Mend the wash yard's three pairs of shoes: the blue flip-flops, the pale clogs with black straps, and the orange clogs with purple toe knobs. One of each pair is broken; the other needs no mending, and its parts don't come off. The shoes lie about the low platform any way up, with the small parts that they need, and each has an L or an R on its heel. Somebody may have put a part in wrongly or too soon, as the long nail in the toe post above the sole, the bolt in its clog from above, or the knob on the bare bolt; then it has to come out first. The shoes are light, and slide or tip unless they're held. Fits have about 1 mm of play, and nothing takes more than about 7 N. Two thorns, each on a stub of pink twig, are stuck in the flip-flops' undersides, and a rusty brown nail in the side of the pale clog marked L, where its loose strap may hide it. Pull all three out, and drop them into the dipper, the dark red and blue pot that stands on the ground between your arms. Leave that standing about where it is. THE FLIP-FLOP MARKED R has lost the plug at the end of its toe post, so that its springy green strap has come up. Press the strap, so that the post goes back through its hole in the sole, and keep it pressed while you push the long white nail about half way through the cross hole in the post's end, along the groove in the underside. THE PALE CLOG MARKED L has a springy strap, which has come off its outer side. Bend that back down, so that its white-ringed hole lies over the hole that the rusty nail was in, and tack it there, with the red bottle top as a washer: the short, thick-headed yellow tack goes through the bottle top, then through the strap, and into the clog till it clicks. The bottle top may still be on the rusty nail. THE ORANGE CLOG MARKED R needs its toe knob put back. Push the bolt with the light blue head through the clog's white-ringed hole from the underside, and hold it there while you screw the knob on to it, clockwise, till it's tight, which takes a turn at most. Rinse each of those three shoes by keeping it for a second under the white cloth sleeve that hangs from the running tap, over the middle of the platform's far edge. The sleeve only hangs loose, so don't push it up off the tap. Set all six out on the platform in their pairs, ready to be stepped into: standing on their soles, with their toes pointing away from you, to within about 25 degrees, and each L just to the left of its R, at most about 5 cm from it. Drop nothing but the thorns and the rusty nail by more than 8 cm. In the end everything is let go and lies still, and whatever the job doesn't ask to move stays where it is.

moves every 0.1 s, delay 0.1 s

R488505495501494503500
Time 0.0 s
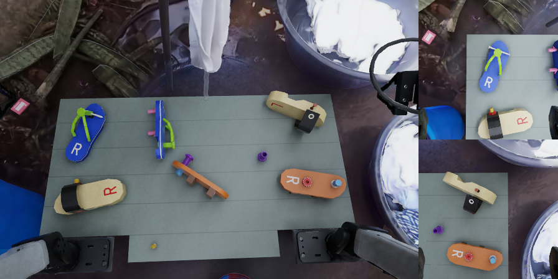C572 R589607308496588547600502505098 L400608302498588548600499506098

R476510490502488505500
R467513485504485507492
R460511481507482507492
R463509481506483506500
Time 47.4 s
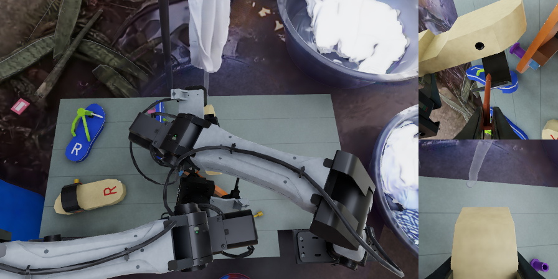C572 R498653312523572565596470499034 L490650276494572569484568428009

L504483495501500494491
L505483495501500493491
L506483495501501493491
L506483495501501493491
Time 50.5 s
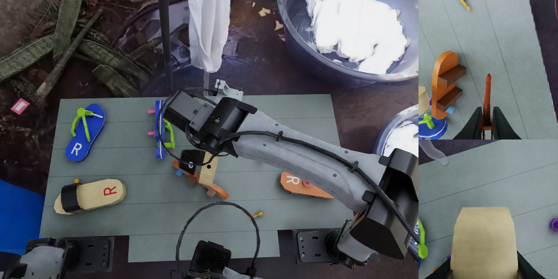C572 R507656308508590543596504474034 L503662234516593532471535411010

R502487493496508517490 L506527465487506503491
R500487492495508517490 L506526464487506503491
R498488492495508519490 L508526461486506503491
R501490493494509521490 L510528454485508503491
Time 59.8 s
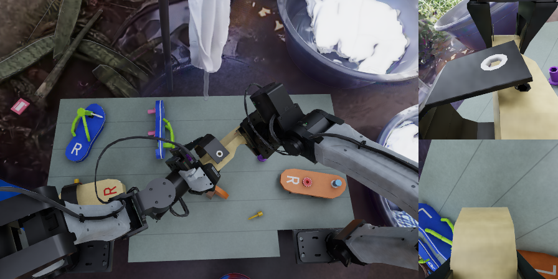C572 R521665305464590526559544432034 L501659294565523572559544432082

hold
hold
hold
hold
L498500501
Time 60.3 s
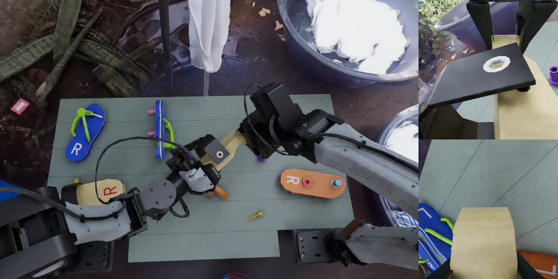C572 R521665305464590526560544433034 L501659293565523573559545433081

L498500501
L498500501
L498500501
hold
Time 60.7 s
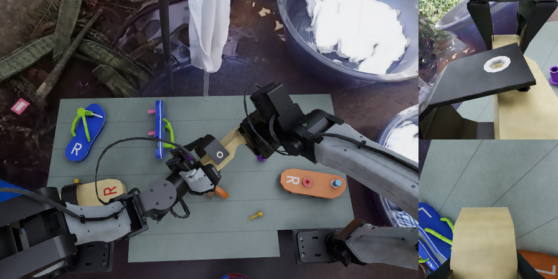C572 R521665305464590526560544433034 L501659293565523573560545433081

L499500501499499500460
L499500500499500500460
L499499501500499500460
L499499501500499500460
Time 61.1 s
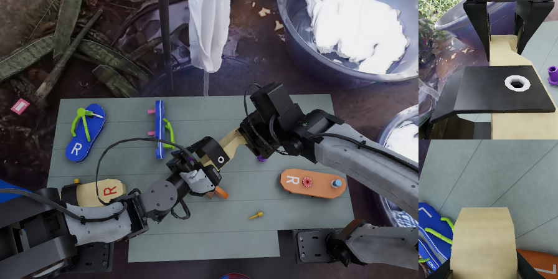C572 R521665305464589526559544432034 L502659293565523573559545433075

L499499501500500500460
L499499501
hold
hold
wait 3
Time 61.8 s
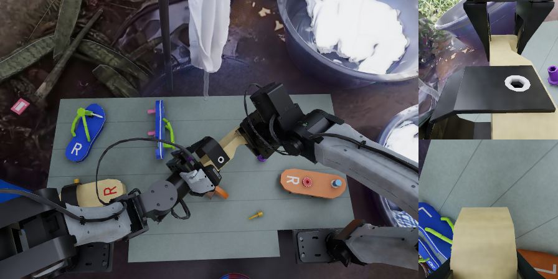C572 R521665305464589526559544432034 L502659293565523573559545433075

R500501500500501500529
R500501500500500500529
R501501500501501500523
R502502501 L504494498501502497490
R503503501 L505494496501503497490
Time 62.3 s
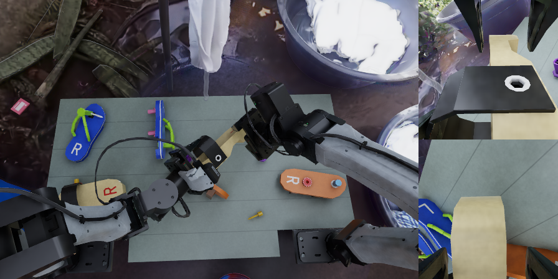C572 R520664305461588526559545433062 L500661294562525574561545434075

R504505500 L505496496500503498490
R504505500 L504498496500503499490
R504504500 L504498496
R502494502501499499500 L503499497
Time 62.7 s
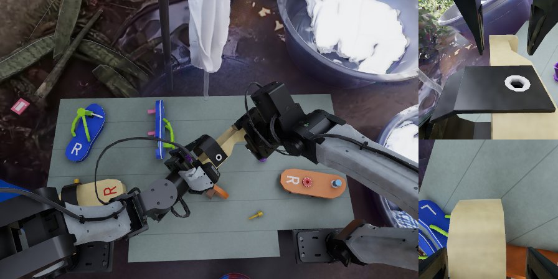C572 R520664306462589527558545433062 L500660294562524574561545434075

R500483504503498500500 L503499497
R504473499503496500500 L502499498
R505462497504495502500
R514469490502492501500 L499499500
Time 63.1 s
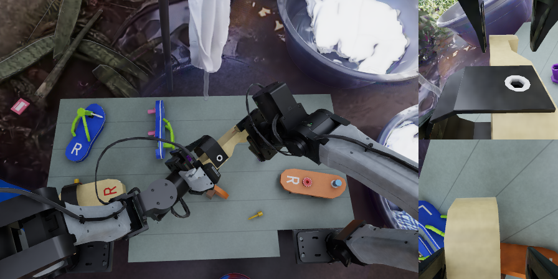C572 R523660303464590525560543433062 L501660294563524574560544434075

R521481484500490499500 L499499501500499499490
R520493482498489498500
R524502480497487496494 L497500502499496497490
R530511477494486495494 L496501504497493496490
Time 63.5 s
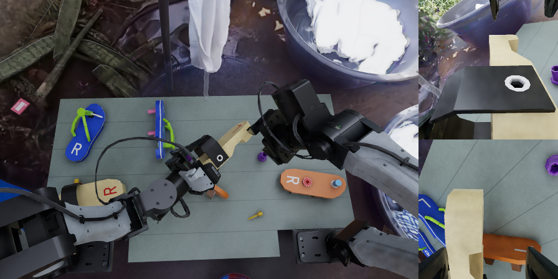C572 R531655298465591523565541436059 L501659294564523574561544434075

R531513477494486495500 L495503505497491495490
R531514480495486495495 L496505505496489494490
R532515481495485494495 L498506504495488492490
R534517481494485493500 L500508503494488491490
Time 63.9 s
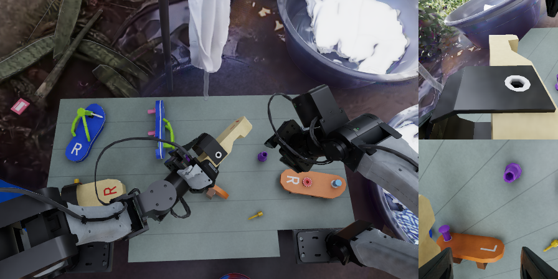C572 R543660292471595513573531439052 L500659295560521577568537437075

R522511486496487496500 L501505504496490493490
R521513487495487496500 L503503504497490492490
R526517486493488494500 L504502503497490491490
R533522483490488492500 L505504502497489490490
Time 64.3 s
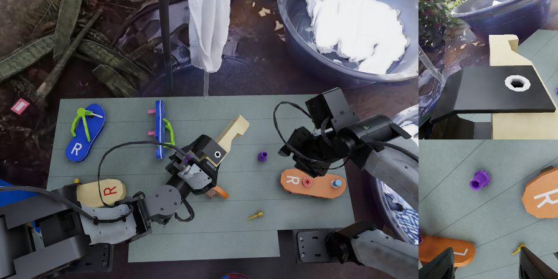C572 R552664289477597507580523444052 L500660295555520581576529442075

R523518487492489494500 L503504502497491492490
R525520487491489494494 L503505501497491492490
R530521485489489493494 L504505500497491491490
R535523483488489492500 L506506499497491491490
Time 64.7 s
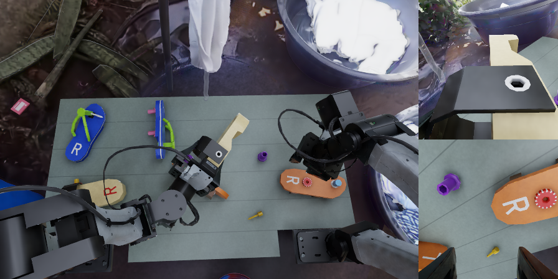C572 R561669286483598498584513448046 L501661294551517584582520446075

R526518486491489494500 L504506499498492493490
R520518488491491496500 L504505499498494495490
R516519489491494497500 L504505499499495496490
R515521489490496498500 L505505499499496497490
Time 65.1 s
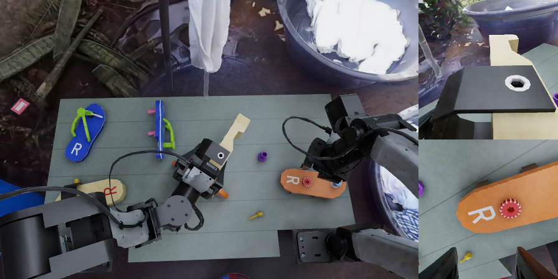C572 R568674283489599489587505452046 L503662293549515586585513449075

R512518490491496499500 L505506498499497498490
R509515493493497499500 L504506499500497498490
R506510493494497500500 L503505500500497499490
R504510494496497500500 L503505500
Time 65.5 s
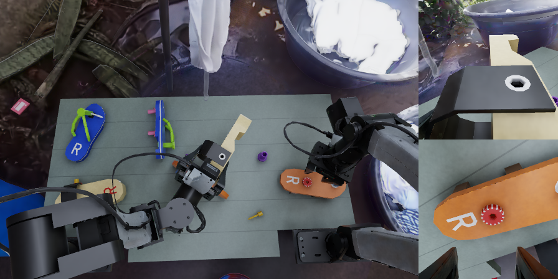C572 R572678281491598484588501452046 L504662292549514586586510450075

R503511495496498500500 L502504500
R502513494496499501500 L503504500
R502514494496499501500 L503505500
R502513494496499501500 L502505500
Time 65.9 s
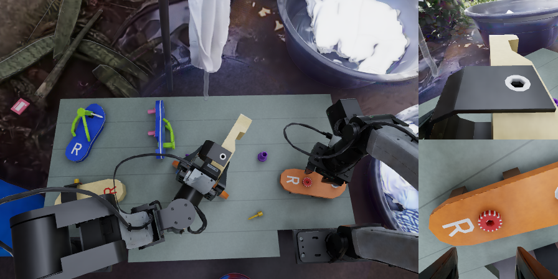C572 R572680282491598484588501452046 L504662292548514587586510451075

R501510494496499501500 L500504500
R501507493496499501500 L500502500
R500505494496498501500
R500505494497498501500
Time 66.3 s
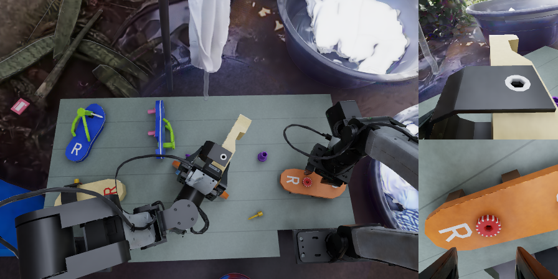C572 R572681281491598484588500452046 L504663293547514587587511452075

R500505495497498501500
R500505495497498501500
R500504496497499501500
R500502497
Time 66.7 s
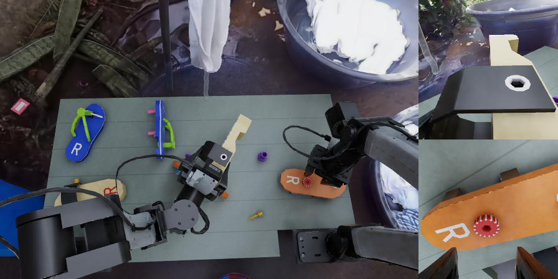C572 R573682281491598482588499453046 L504663292547514587587511452075

hold
hold
hold
R497507497
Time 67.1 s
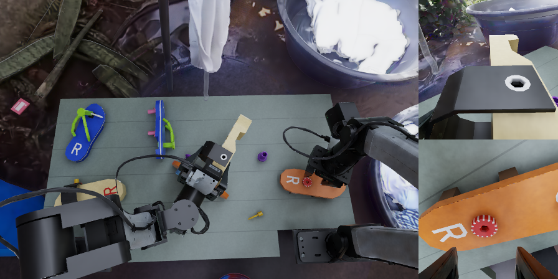C572 R573683280491598481589499454046 L504663292547514587587511452075

R496513496499499500500
R495513495
R496511497
R496509499
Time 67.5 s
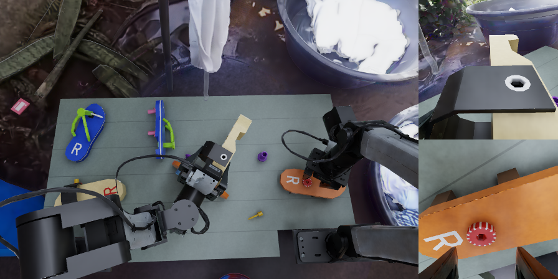C572 R573687279491598480589499454046 L504663292547515587587511452075

R496509499
R496508498
R496508498
R496507499
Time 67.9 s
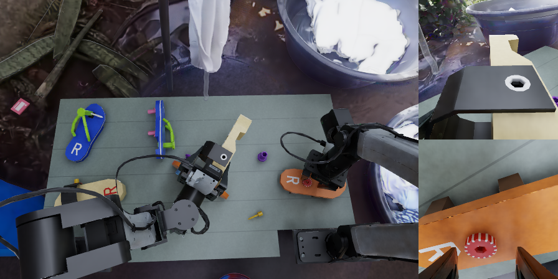C572 R573690279491598481589499454046 L504663292547515587587511452075

R496507501
R496504501
R496502500
R496500500
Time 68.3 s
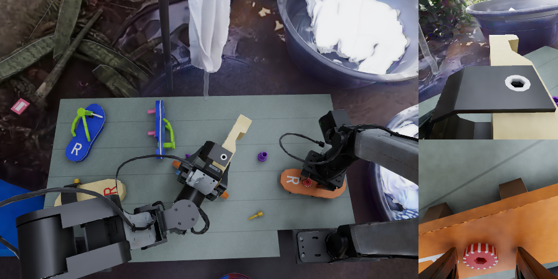C572 R573692279491598480589499454046 L504663292547515587587511452075

R496500500
R496500500
R496500500
R497500500
R498500500
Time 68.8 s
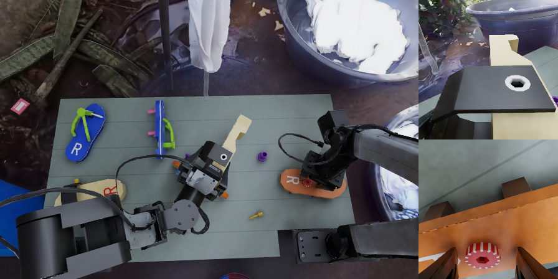C572 R572692279491598480589499455046 L504663292547515587587511452075

hold
hold
R500500500500501500460
R500500501501500500460
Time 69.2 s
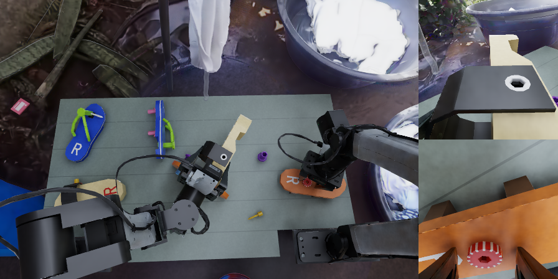C572 R572692279491598480589499454025 L504663292547515587587511452075

R500500500501500500475
R500500500500500500475
R500500500500500500475
hold
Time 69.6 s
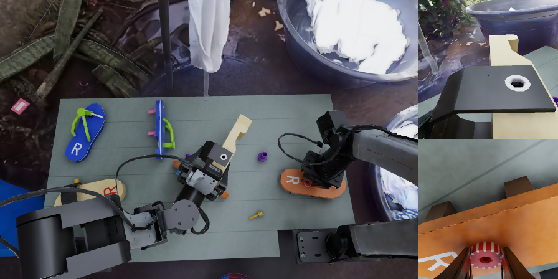C572 R572692279491598480589499454026 L504663292547515587587511452075

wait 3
R498488509503501501490
R496476518507503502490
R487463520507507502490
R478455523508511502490
R462453520506512503490
R451454517505513503490
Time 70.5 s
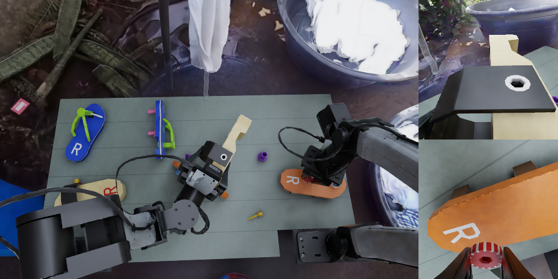C572 R566681281489598483586500449026 L504663292547515587587511452075

R450460515504513503490
R454466513502513503490
R459470511501512502490
R453466512501512502490
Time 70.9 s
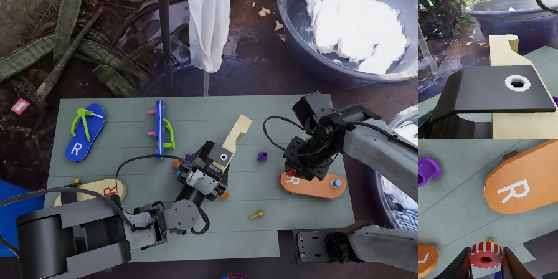C572 R551671283486598485582503443026 L504663292547515587587511452075

R447463512501512502490
R442460512502512502490
R441458512502513502490
R442459512501513502490
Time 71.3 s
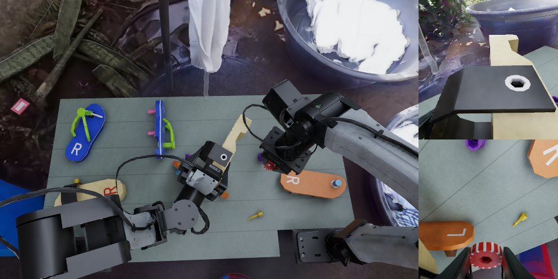C572 R532659285484598487579505438026 L504663292547515587587511452075

R443460512501513502490
R452469511501511502490
R463478509502508502490
R475486507501506502490
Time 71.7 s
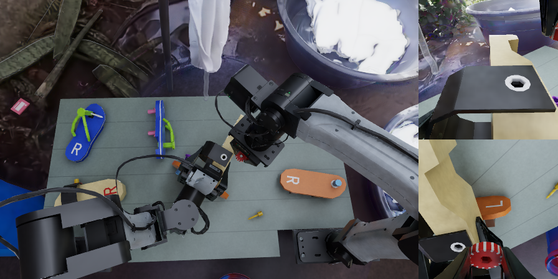C572 R516649288481598489573507432026 L504663292547515587587511452075

R480488506501504501490
R486490505
R490496504
R494500503
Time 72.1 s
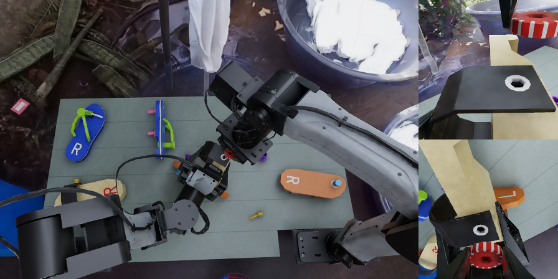C572 R511648288480597490571507430026 L504663292547515587587511452075

R496503502500500499490
R497506502
R497508501
R498509501499500499490
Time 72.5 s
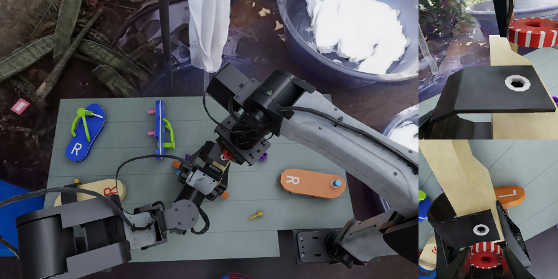C572 R510649288480597490571507430026 L504663292547515587587511452075

R500508499
R500506500
R500504501
R500503501
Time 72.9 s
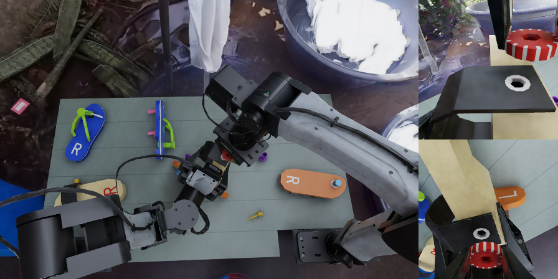C572 R510650288481597489571506430026 L504663292547515587587511452075

R499503501
R500502501
hold
hold
hold
